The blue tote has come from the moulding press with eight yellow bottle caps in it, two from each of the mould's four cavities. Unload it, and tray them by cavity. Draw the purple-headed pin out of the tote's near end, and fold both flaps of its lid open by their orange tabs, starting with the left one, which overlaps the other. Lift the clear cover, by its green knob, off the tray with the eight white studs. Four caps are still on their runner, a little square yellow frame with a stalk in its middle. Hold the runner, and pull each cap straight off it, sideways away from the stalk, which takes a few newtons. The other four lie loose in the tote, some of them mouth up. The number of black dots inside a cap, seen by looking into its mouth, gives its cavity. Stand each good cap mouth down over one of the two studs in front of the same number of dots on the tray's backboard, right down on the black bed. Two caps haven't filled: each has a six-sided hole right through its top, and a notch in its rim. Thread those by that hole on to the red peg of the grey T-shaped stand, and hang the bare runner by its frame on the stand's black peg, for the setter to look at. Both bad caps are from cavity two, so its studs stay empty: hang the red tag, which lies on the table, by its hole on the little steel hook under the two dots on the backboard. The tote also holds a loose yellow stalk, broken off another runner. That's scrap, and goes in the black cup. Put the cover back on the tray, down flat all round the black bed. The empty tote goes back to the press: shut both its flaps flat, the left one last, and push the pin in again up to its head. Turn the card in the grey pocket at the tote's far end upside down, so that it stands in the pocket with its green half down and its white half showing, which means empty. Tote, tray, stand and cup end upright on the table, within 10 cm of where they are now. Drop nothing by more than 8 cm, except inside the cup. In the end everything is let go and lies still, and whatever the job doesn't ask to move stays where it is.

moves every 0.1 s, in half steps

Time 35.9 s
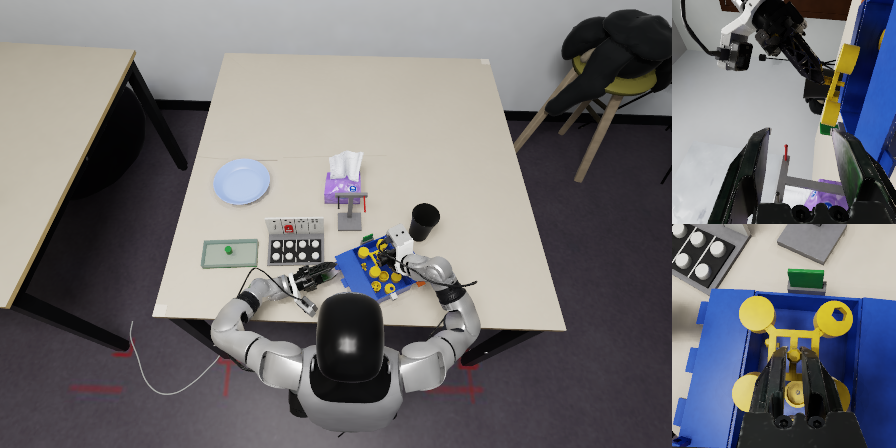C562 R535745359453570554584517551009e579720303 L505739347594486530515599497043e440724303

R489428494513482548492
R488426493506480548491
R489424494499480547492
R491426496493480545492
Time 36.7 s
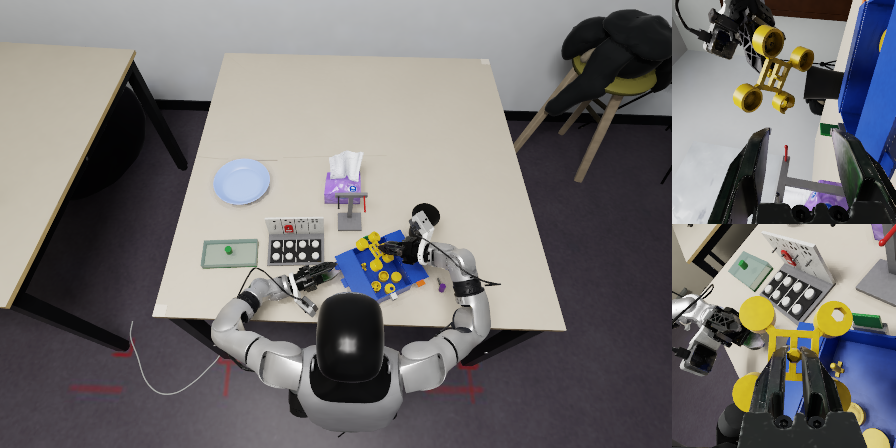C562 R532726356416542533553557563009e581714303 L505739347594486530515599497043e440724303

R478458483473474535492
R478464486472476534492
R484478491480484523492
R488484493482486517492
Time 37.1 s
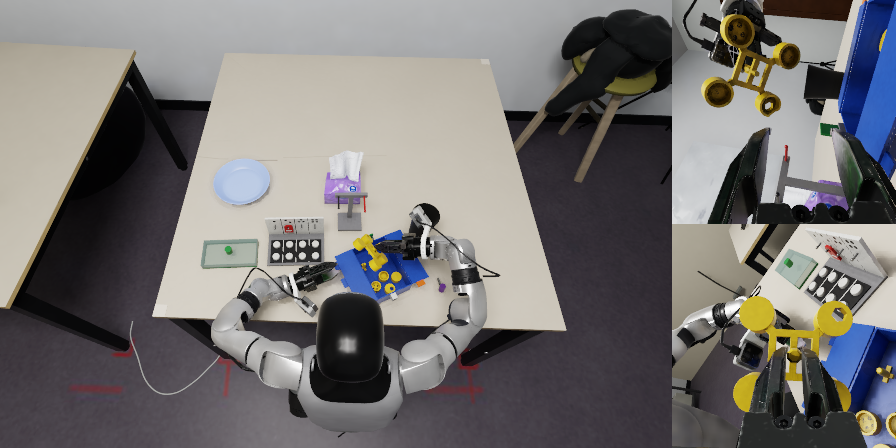C562 R528721353407532517535574558009e579711308 L505739347594486530516599497043e440724303

R484482491482484517492
R483480492482482517492
R485482493481482518492
R485484493481482518492
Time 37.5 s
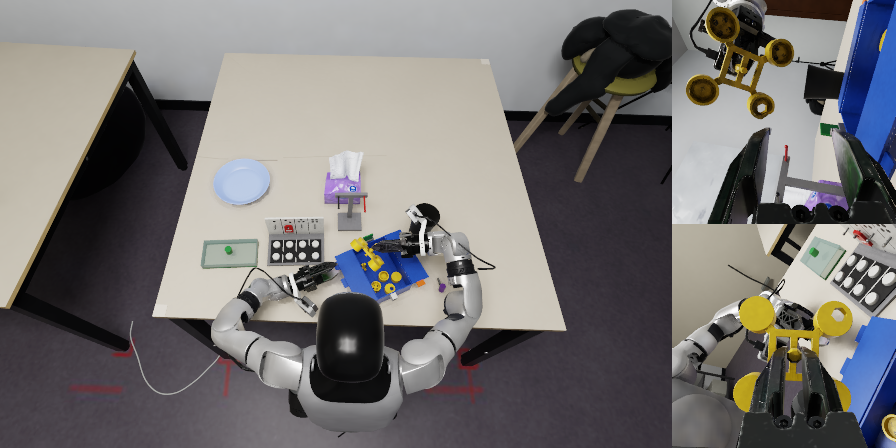C562 R526719351403524504522583551009e576709311 L505739347594486530516599497043e440724303

R485486493479484517492
R491488496489490511492
R494490498495494506492
R496488499
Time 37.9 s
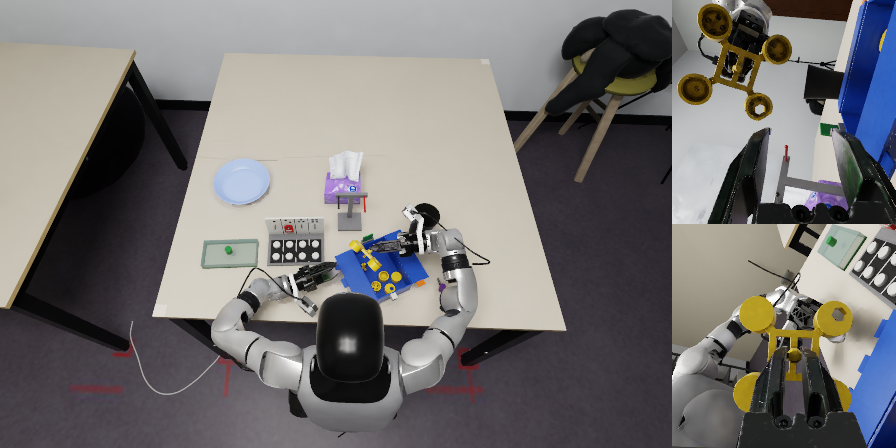C562 R525719350402519497516588545009e574707314 L505739347594486530516599497043e440724303

R496486502
R494486501505498504491
R494486501505498504492
R496488499505498504492
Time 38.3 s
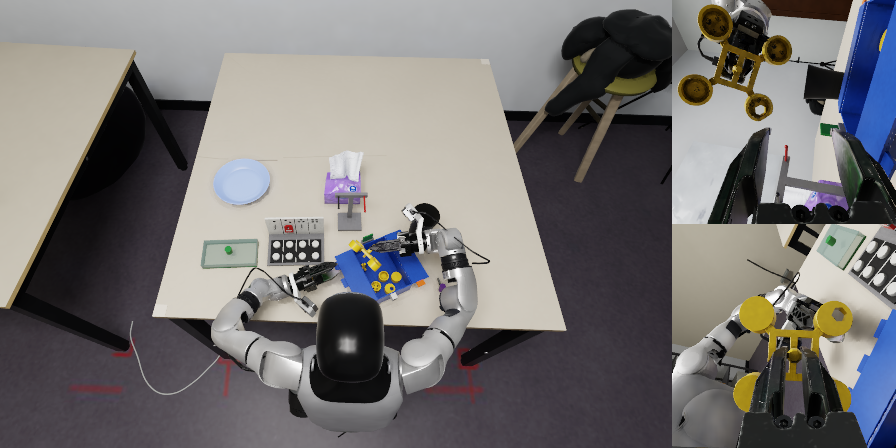C562 R525719351402520497516588545009e574707314 L505739347594486530516599497043e440724303

R496486499504498505492
R497490500
R500492500
hold
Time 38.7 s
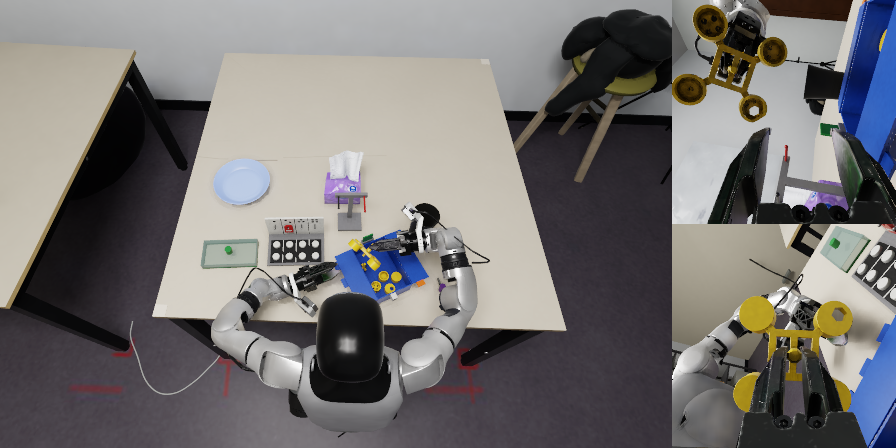C562 R524718351402519496515587547009e573707314 L505739347594486530516599497043e440724303

hold
hold
R482512507512496491491 L499496492484494495500
R464522510525492484492 L498490486470490490500
R452534513535488474492 L497484480461486485500
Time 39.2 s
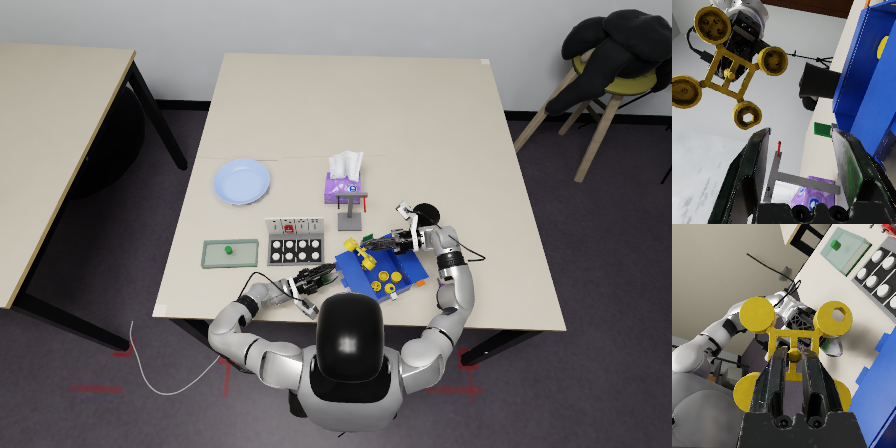C562 R520719352403522495515583554009e572707315 L505739345593487535519597486043e439724300

R452542516537486468492 L499480482461486482500
R454542518538486466492 L500480480459486484500
R455546519537488468492 L500480480459486484500
R455544519539488469492 L496482482459484484500
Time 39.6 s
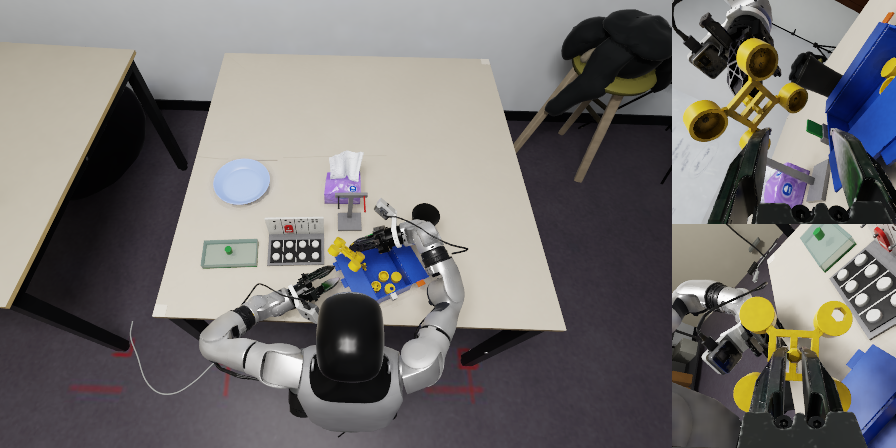C562 R511725354408538492521566572009e566707319 L504736342588488547530589466043e435721295

R454542520540488468492 L493484482458484483500
R456540522540488468492 L487486485458484486500
R457542523540488468492 L483490487457486487500
R457542523540488468491 L477492490457486487500
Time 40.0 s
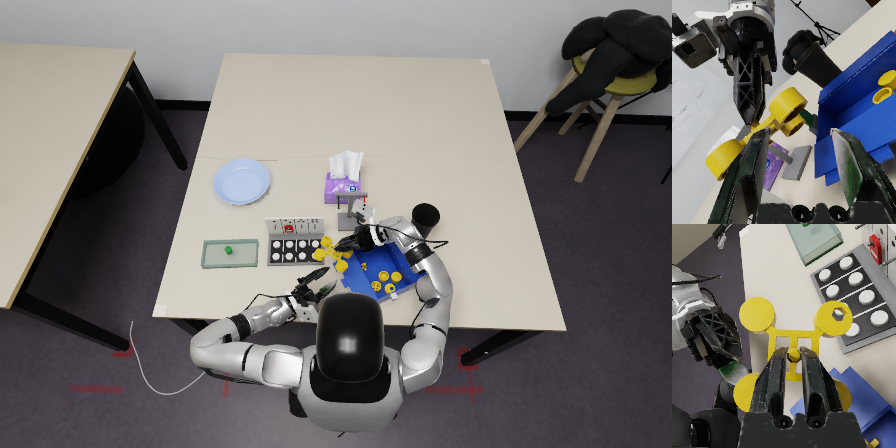C562 R502731356416553495523546586009e560706322 L501734340581494558542575449043e432716291

R457542523540488468491 L473494492457484487500
R459542524542488469492 L466496494457484490500
R458540526542488469491 L462498496456484492500
R477528520530494478492 L458498498456484492500
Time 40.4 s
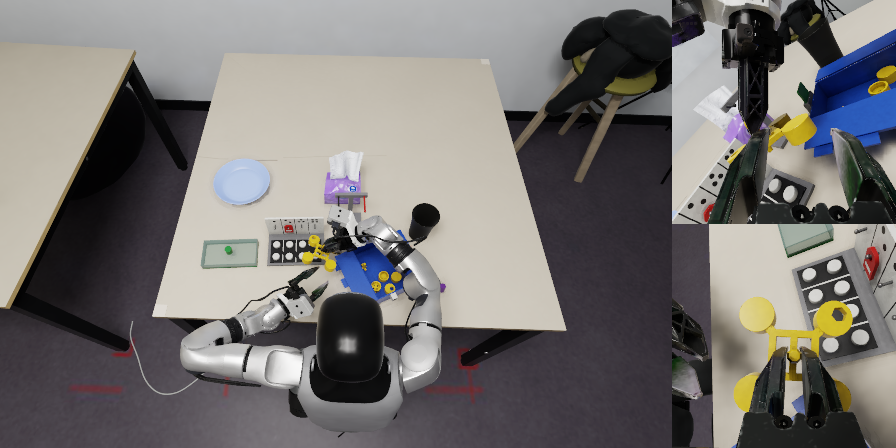C562 R494736359425566500521523595009e553706324 L494733340574507566551558437043e430707288

R493516515515498487491 L456500502457484490500
R507508510508500493492 L458502503456484492500
R506506509505500494492 L457502507456484492500
R504504505506500495492 L461502508455484493500
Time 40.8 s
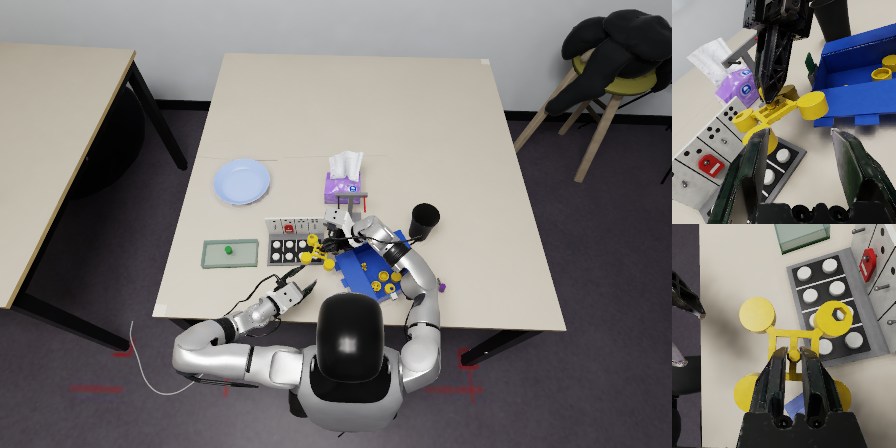C562 R493738360427568502521519596009e551706324 L486733341568522570560538430043e431696286

R505504506505502494492 L464502510455484493500
R504502505 L471504515454484498500
R503504502 L474506521454484500500
L486508522456484504500
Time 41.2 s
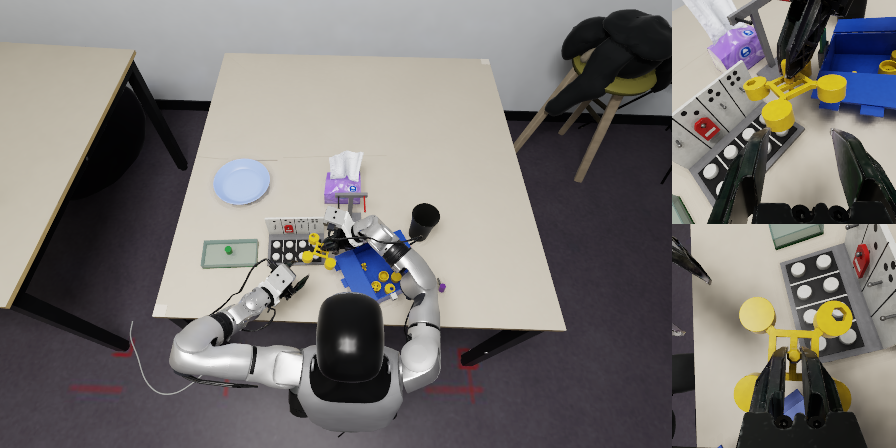C562 R494738361428569504522517596009e551705324 L481733345561539569568519429043e432689285

L491510521462488506500
L497508518468490508500
L494508511480494507500
L491506511484494508500
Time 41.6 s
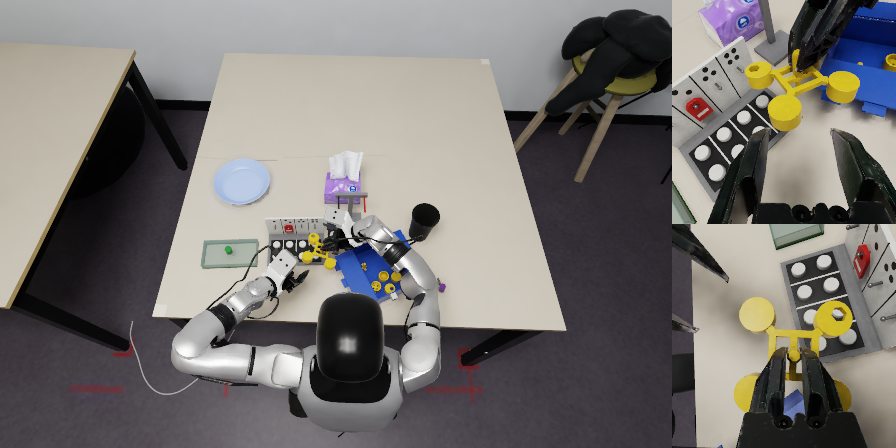C562 R494738361428569504522517596009e551705324 L481734348556552564572508431043e432691286

L492504514484494508500
L494502518482494507500
L490504520480492507500
L488506516484492508500
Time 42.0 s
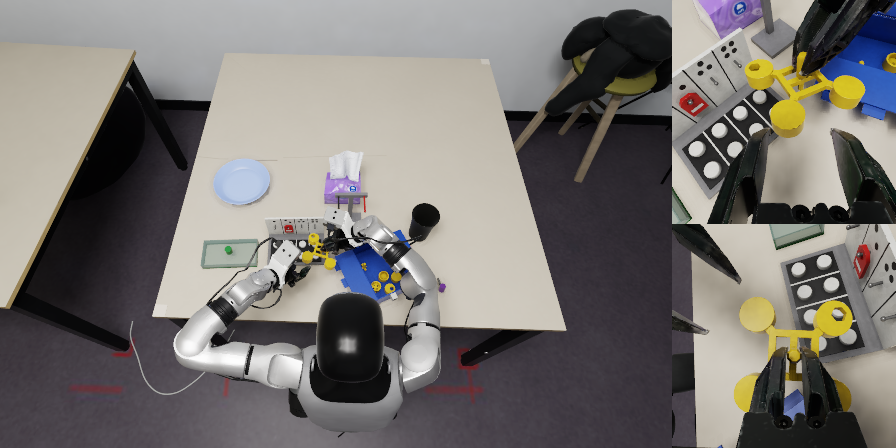C562 R494738361428569504522517596009e551705324 L483734350555559560573502431043e431697289

L486506509490494507500
L485506503495496506500
L489500504
L494496505
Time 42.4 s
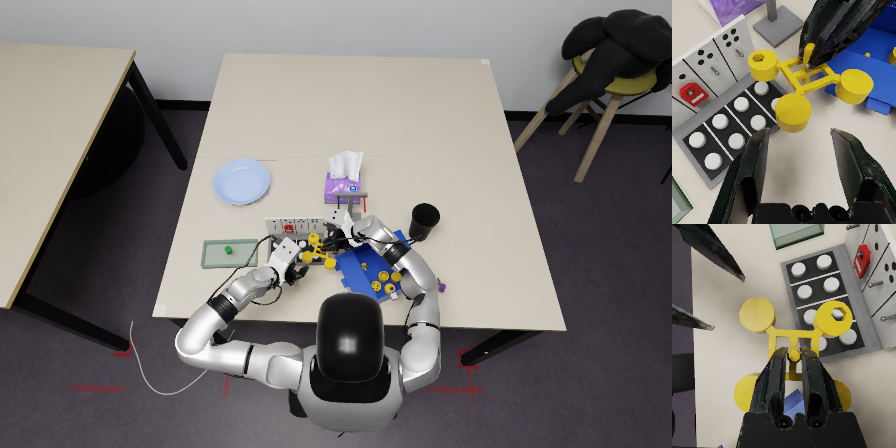C562 R494738361428569504522517596009e551705324 L481735350552562558574501432043e431699290

L494496505
L494498505
L496498505
hold
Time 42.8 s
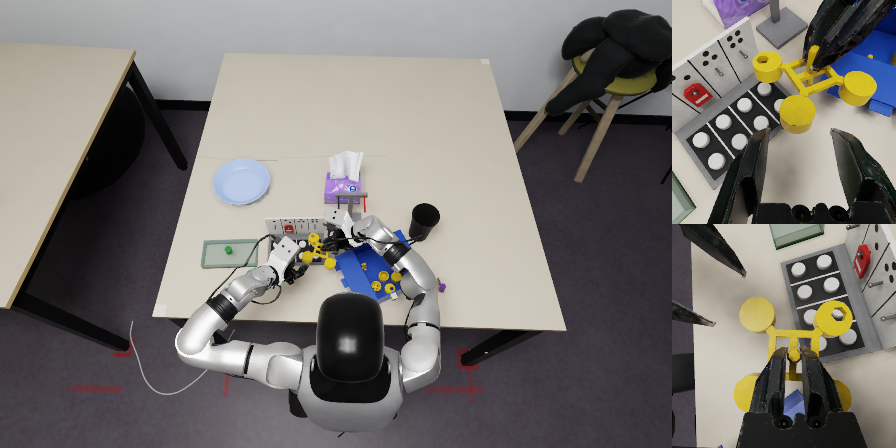C562 R494738361428569504522517596009e551705324 L481734351552562559574501433043e431699290

hold
hold
hold
L510512513
L521524526500500497500
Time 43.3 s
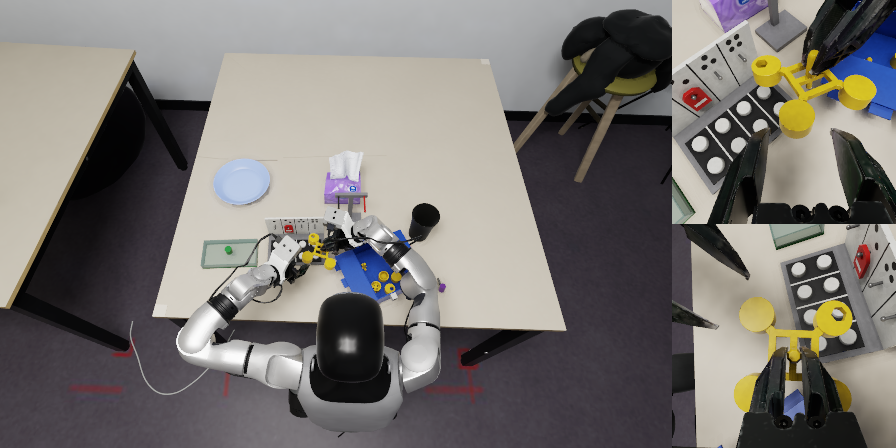C562 R494738361428569504522517596009e551705324 L483735352553561559574501432043e431701292

L524534528
L513538525
L506526515498500503460
L500514507498500503460
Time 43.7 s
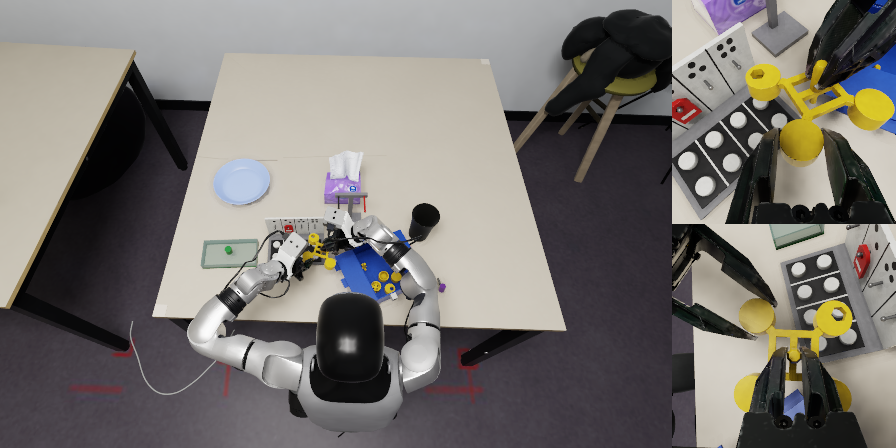C562 R494738361428570504522517596009e551705324 L486739356554561558574500433030e433708297

L497506500499500502471
L498504499499500502472
L500504497499500502472
L498504499500500503472
R506502505500502500492 L496506499499498504490
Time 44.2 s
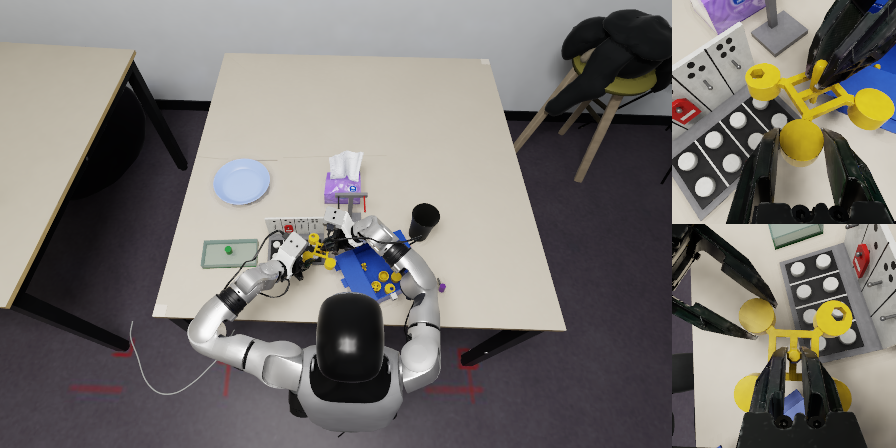C562 R494738361428570504522517596009e551706324 L486739356554561558574500432029e433708298

R513504510501504498492 L490506500
R516506515501508496492 L487508500498496506490
R523506520502510494492 L486508499498496506490
R527510523503512492492 L483512499497494508490
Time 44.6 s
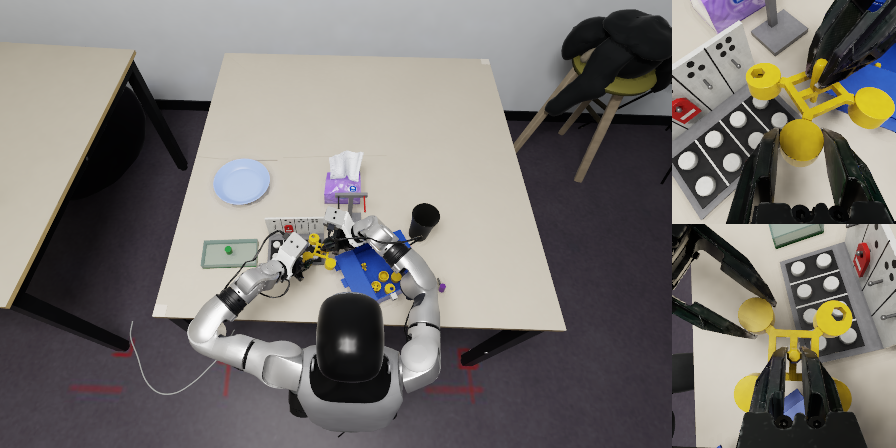C562 R494738361428570504522517596009e551706324 L486740356553562558574500432029e433708298

R532510524503514492492 L480512500497494508490
R534512528504516491492 L478514503496492509490
R530510523502514491492 L482512501497494508490
R516506515502508494492 L496504499
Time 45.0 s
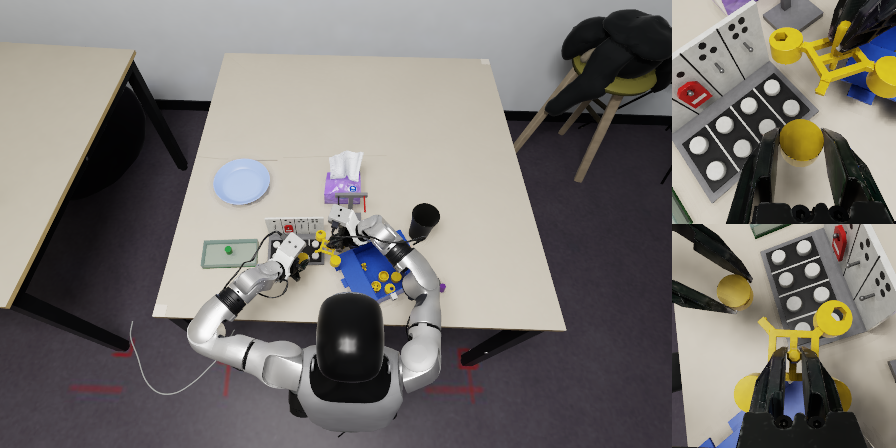C562 R498740364432572510530516594009e552706324 L482742357547565559576503435029e433708297

R518508516502508494492 L496500499
R518506516504508495492 L496500499499500502490
R518504516504508495492 L496500499
R513502513502506497492 L498498499
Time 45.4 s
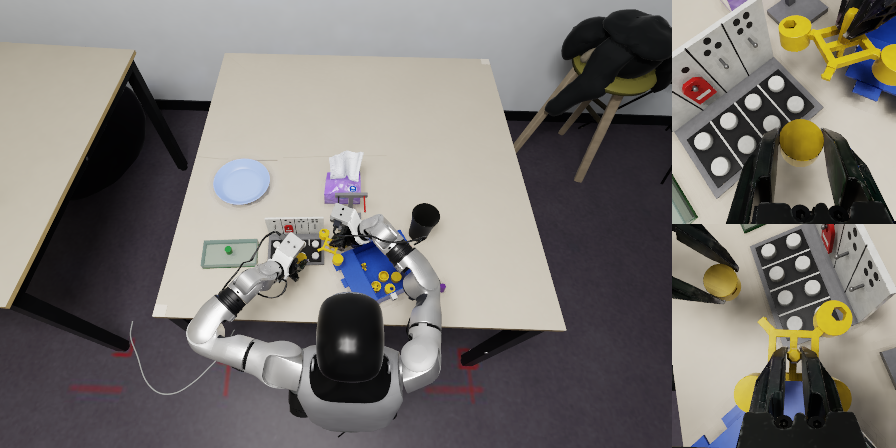C562 R500741366433573512533515593009e553705324 L481742357546566559577504436029e433708297

R510502507 L500498497
R510502507
R508502506
R505502506 L502496501
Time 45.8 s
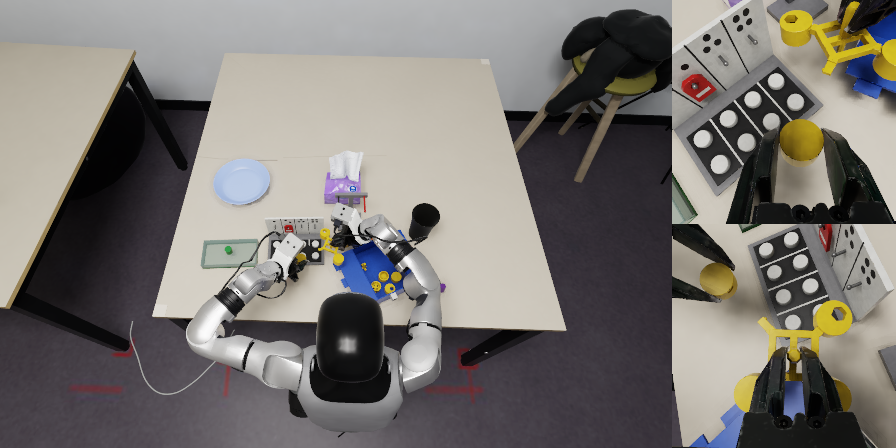C562 R501741366433574512533515593009e553705324 L480742356546567559577504436029e432707297

R505502506
R505502506
hold
hold
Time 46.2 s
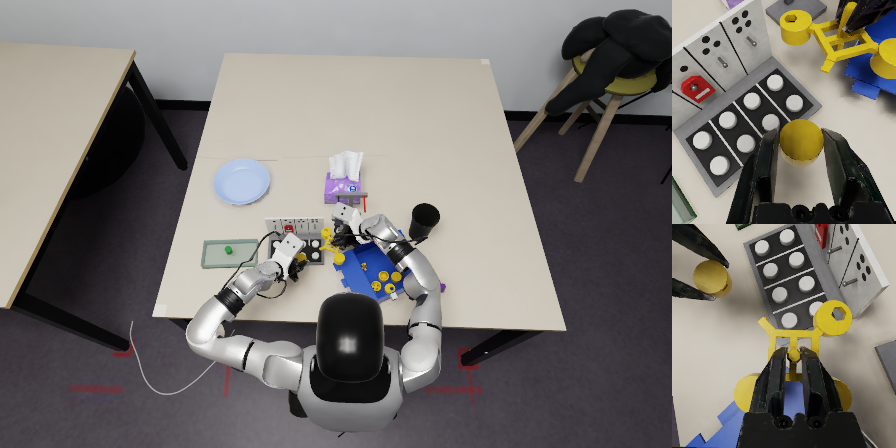C562 R501741367434574513534514593009e553705324 L481742356547566559576503436029e432707297

hold
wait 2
L477510517500490500490
L455520536498480499490
L450520542498480499490
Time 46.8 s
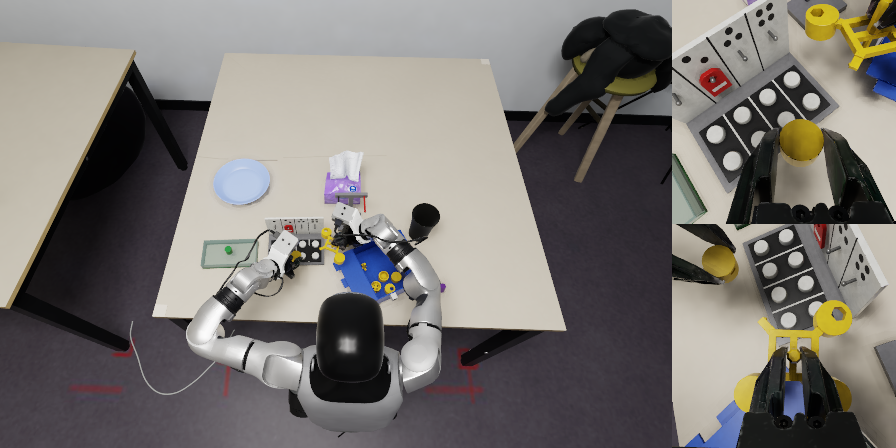C562 R502741367434574513535514593009e553705324 L476744360543566562581503441029e433708297

L455524549500480497490
L456530554497478498490
L455532562497474498490
L452532559497474500490
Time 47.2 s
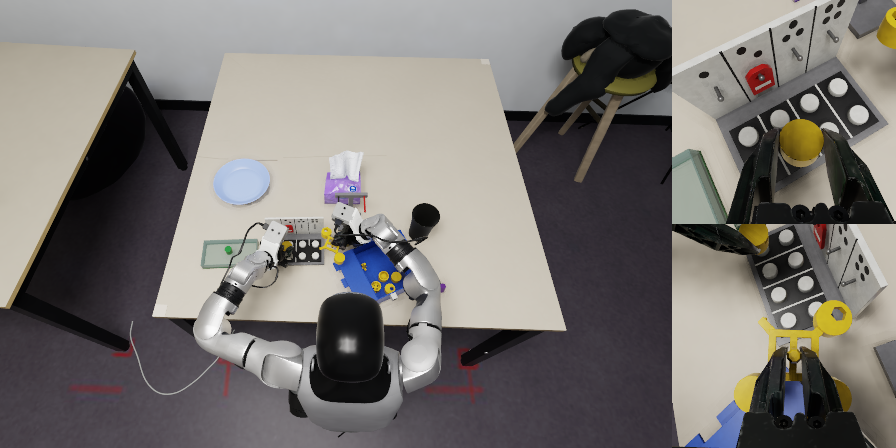C562 R502741367434574514534514593009e553705324 L468748370535566567588501453029e435712300

L458532548496478499490
L463524542497482500490
L470518535498486499490
L481514528500490500490
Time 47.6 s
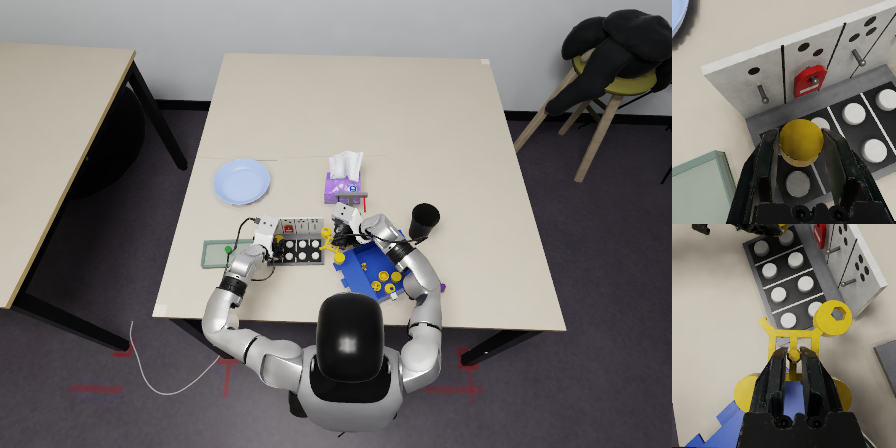C562 R502741367434574514534514593009e553705324 L462753377527567569593499464029e438715304

L490516520500494500490
L497516513
L501516508
L502514507500500500490
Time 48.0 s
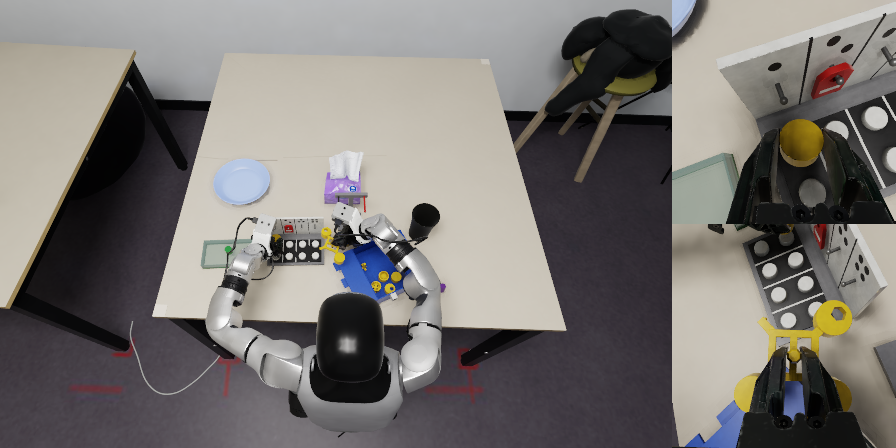C562 R502741367434574514534514593009e553705324 L460756379525567569594499466029e439717306

L504514508
L504516505500498500490
L504512505
L506506505
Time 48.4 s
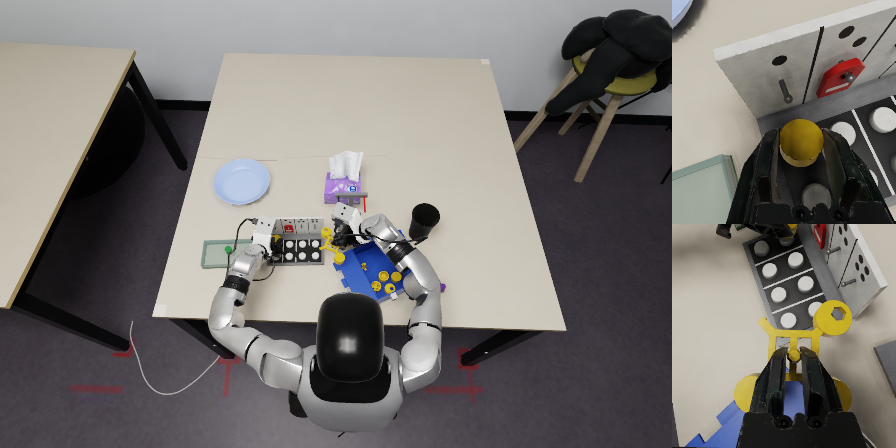C562 R502741367434574514534514593009e553705324 L459758380524567570595499468029e440718306

L506502502
L507500500
L510500500
L510500500
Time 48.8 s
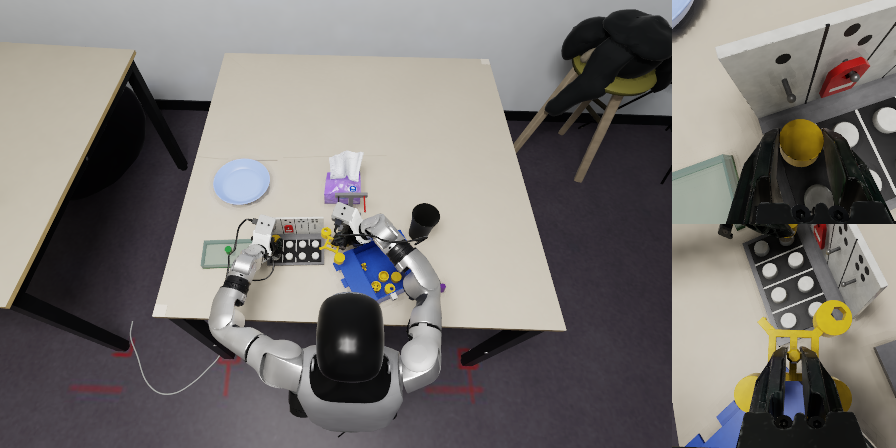C562 R502741367434574514534514593009e553705324 L459759380524567570595499468029e440718306

L509498502
L507498500
L504498501
hold
